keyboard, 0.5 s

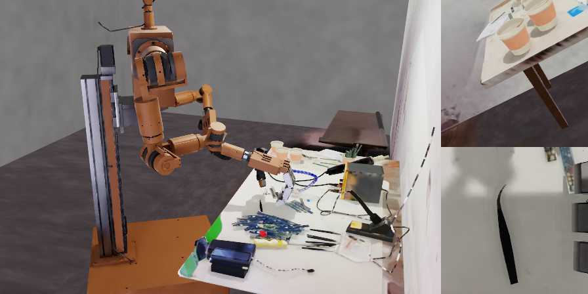R 202 811 1703, -30 94 17, -37 -28 88, 64, tips -132 -48 136, -165 -119 129, -143 -149 127, -119 -175 117. L 39 797 2331, 85 25 47, 48 2 -88, 121, tips -131 38 143, -217 178 106, -191 208 105, -162 233 93. Base. Camera 858, 0 34 94, 100 0 0

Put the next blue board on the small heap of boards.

R> a9 r7 w22 k1 q12 l6 x1
